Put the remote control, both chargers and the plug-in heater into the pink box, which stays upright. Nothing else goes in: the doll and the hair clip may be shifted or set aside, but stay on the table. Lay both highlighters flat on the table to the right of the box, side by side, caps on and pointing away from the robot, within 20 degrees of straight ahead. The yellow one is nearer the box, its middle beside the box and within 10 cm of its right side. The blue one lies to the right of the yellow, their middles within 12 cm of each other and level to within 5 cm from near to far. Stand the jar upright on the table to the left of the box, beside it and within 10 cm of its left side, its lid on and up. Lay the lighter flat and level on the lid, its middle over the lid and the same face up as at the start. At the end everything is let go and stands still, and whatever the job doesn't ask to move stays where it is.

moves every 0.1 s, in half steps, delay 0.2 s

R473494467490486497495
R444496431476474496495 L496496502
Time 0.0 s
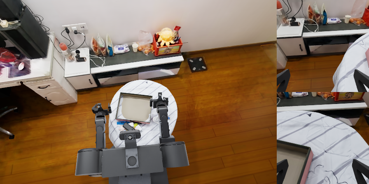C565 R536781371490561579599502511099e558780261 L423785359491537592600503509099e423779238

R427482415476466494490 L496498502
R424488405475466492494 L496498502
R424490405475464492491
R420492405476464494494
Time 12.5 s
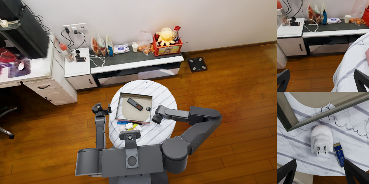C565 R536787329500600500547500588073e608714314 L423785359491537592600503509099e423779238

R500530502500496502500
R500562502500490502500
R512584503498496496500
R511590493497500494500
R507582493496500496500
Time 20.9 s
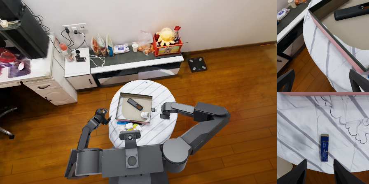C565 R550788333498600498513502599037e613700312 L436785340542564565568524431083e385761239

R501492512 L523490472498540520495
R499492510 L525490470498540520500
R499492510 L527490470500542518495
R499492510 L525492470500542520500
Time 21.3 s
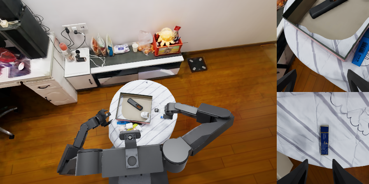C565 R553788333499600498515502599037e615698309 L441785333550571549543529414077e377755246

R499494508 L523494470500540520495
R500496504 L525494470502542520500
L525496468502542520495
L525496470504542518500
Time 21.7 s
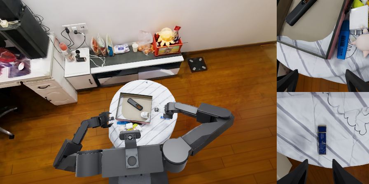C565 R553787335499600500514500599037e615698309 L447785326552580531508531405071e373750255

L523496470506540519495
L521498470504540520500
L523498470506542521494
L527498472506542519500
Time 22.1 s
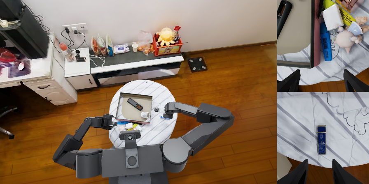C565 R553787335499600500514500599037e615698309 L450786319548586519480532407065e373748262

L529500470509542517495
L537498469507542515500e505480563
L539498469509542515495e504474569
L527498468511546517500
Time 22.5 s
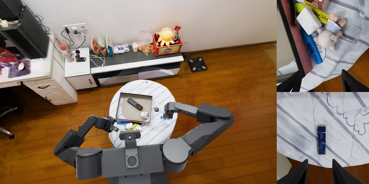C565 R553787335499600500514500599037e615698309 L454788313539592509448529420059e373746272

L518500479505528508500
L519496490502510500500e504496518
L512494501e499494512
L504492500
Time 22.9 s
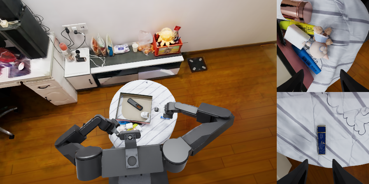C565 R553787335499600500514500599037e615698309 L457788309534594505435528429056e374744279

L504494498
L502494498
L502496500
hold
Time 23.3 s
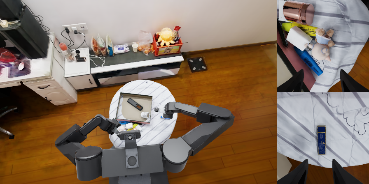C565 R553787335499600500514500599037e615698309 L457788309535594506435528430056e375743280

hold
hold
L506524505
L513548507
L524554500
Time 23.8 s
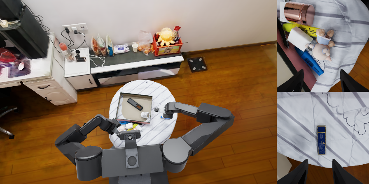C565 R553787335499600500514500599037e615698309 L457789311533594507433529431056e376744280

L525554494494498495500e509504513
L512542499e496482524
L493536493495502508500
L487532507497496506500
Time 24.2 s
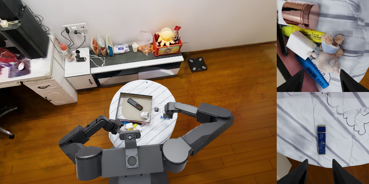C565 R553787335499600500514500599037e615698309 L463798310537593506434531432056e378747281

L498532504
L502532502e505496512
L504532498e505498514
L500532502
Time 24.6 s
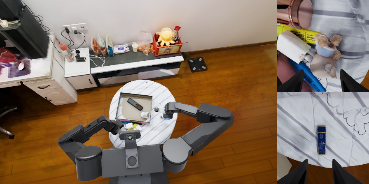C565 R553787335499600500514500599037e615698309 L463801311536593507435531430056e378746283

L501530508
L504522504
L506512501
L502508500
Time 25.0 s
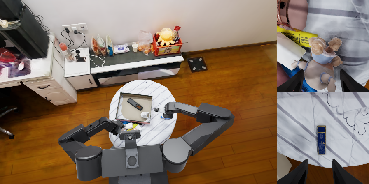C565 R553787335499600500514500599037e615698309 L463806311535593506434529431056e379746284

L500508500
L502508500
L500508500
L502506500
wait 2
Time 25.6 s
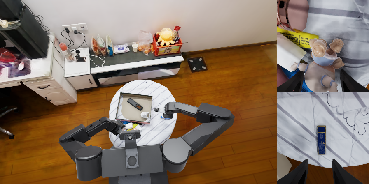C565 R553787335499600500514500599037e615698309 L463806312535594506435529430056e379746284

hold
hold
L500500500500500500460
L500500500500500500460
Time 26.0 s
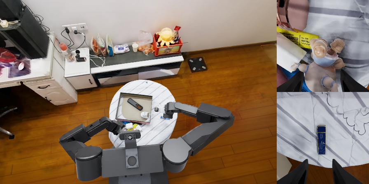C565 R553787335499600500514500599037e615698309 L463806312535594506435529430049e380747284

L500500500500500500460
L500500500500500500463
L500500500500500500462
L500500500500500500463
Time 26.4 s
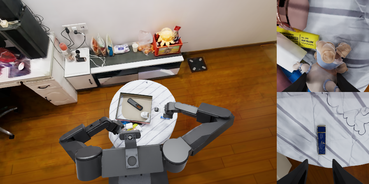C565 R553787335499600500514500599037e615698309 L463806312535594506435529430038e379746284

L494476501
L486452505
L485420511
L482396521506500499490
L480404524510500501490e469438529
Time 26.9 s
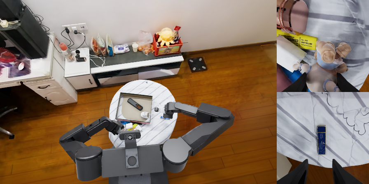C565 R553787335499600500514500599037e615698309 L463800310535594502434526429038e378744286

L482422519510500501490e471434534
L484458505
L488484495
L495496492
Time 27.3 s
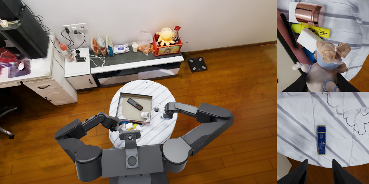C565 R553787335499600500514500599037e615698309 L461785314535593507435530430038e375737290

L493496493
L493496493
L493496493
L494498495
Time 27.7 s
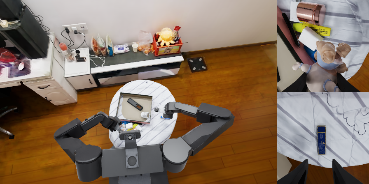C565 R553787335499600500514500599037e615698309 L461785314535593507435530430038e375736290

L498498498
L500500498
hold
hold
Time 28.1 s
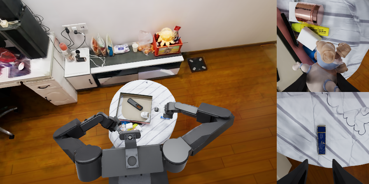C565 R553787335499600500514500599037e615698309 L460785313535593506435529430038e375736291

hold
L536500499
L575502497
L623502495
L645500499498504496490
L641502500
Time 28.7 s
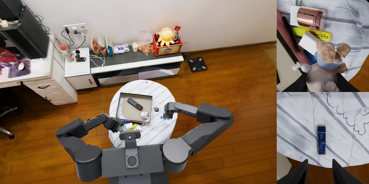C565 R553787335499600500514500599037e615698309 L471785312534594507435529429038e383739296

L636504502
L637504500
L639504498
L639504498e634502556
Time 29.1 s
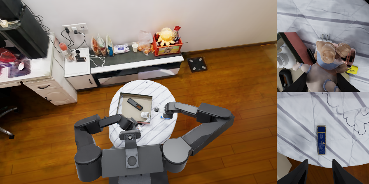C565 R553787335499600500514500599037e615698309 L497786311535594507435529430038e406747309

L639504500e634488552
L604526507
L580550507
L536570501
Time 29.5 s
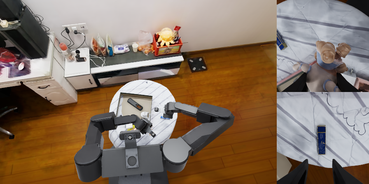C565 R553787335499600500514500599037e615698309 L523786310536593507435531431038e427749316

L510578495496498504490
L503568494
L500562496
L500550498
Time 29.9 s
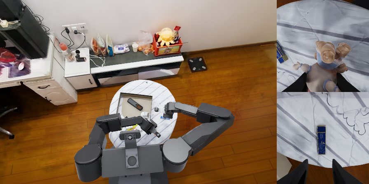C565 R553787335499600500514500599037e615698309 L527798310537593507435531431038e434752314

L498542498
L500526498
L500516498
L502508498
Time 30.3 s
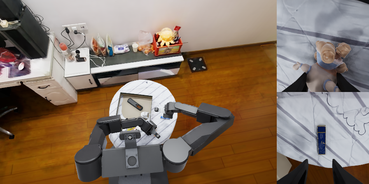C565 R553787335499600500514500599037e615698309 L527805310536593507434530431038e434754313

L502508498
L502508498
L502506498
L502502500500500502520
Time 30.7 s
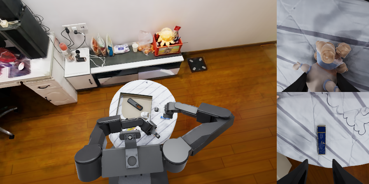C565 R553787335499600500514500599037e615698309 L527806310535593507435530430038e434754313

L502500500500500500520
L502500498500500500519
hold
hold
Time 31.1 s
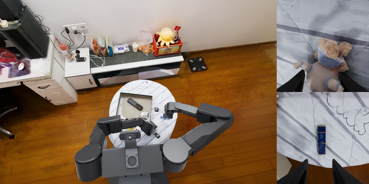C565 R553787335499600500514500599037e615698309 L526806310535594507435529430056e434754312

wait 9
L494480499
L486460499
L484436499
L480420504
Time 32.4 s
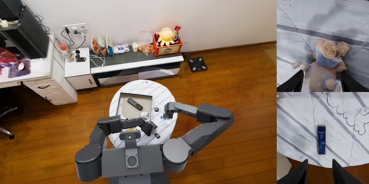C565 R553787335499600500514500599037e615698309 L526805308533594505434527430056e433754312

L455414510505488488500
L435410506506474480500
L421442487500462474500
L422474469499458470500
